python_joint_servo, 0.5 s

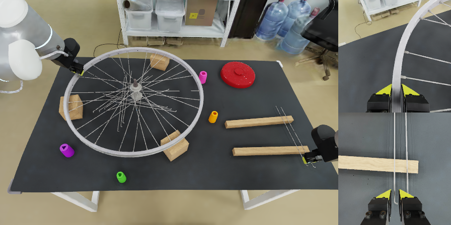R joints -108 -19 80 135 -89 39 29, 402 -531 42, 11 1 -99, 10 -99 0, 12. L joints 3 -45 15 73 31 50 22, 797 388 84, 32 -13 -94, -39 -92 0, 14. Camera 150 15 722, 56 -4 -83, -1 -100 4
right.servo_j([-1.884, -0.332, 1.401, 2.352, -1.545, 0.677, 0.503])
right.gripper.move(0.012)
left.servo_j([0.057, -0.779, 0.265, 1.273, 0.540, 0.865, 0.388])
left.gripper.move(0.014)

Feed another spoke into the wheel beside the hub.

right.servo_j([-1.844, -0.352, 1.346, 2.347, -1.576, 0.680, 0.518])
right.gripper.move(0.009)
left.gripper.move(0.000)
